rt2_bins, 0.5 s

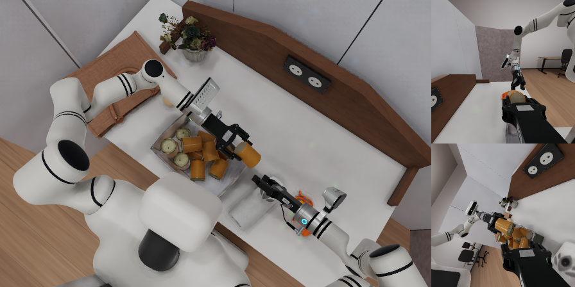R 276 -75 188, 12 94 -32, 44 -34 -83, 62. L 305 18 229, 0 -94 -35, -100 0 0, 48. Camera 76 -66 1118, 22 17 -96, 59 -81 -1

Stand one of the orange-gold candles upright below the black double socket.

0 124 132 130 173 172 97 0 128 128 128 128 128 128 101
